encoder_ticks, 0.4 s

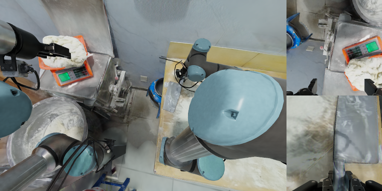R joints 76 -78 121 -133 -90 1, 493 -257 56, 0 0 -100, 25 97 0, 27. L joints 73 -127 112 -103 -81 -15, 371 334 428, 48 1 -88, 0 100 2, 88. Camera 72 -2 767, 38 2 -92, 2 -100 -2
2914,1161,3424,534,1022,2054,27,2873,604,3327,879,1125,1878,88

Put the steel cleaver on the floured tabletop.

2861,1158,3430,532,1022,1918,0,2873,604,3327,879,1125,1878,88
